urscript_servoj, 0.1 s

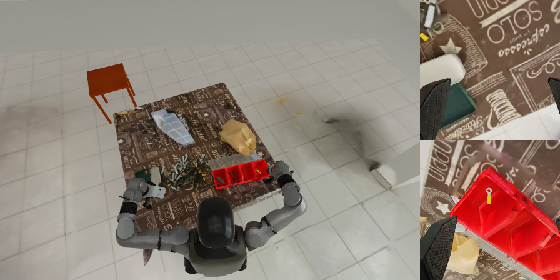R joints -132 -81 141 6 -112 -37 -40, 303 -292 131, 25 1 -97, -73 66 -19, 82. L joints -85 104 -83 0 -22 -9 -82, 213 278 128, -3 -17 -98, -99 17 0, 81. Camera -95 29 1126, 53 -3 -85, -6 -100 0
servoj([-2.3017, -1.4103, 2.4584, 0.1013, -1.9488, -0.6516, -0.7047]) # right
rq_move(2) # right
servoj([-1.4807, 1.8211, -1.4474, -0.0049, -0.3926, -0.1574, -1.4336]) # left
rq_move(3) # left

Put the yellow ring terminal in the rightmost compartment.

servoj([-2.3023, -1.4073, 2.4513, 0.0987, -1.9541, -0.6477, -0.7056]) # right
rq_move(0) # right
rq_move(0) # left
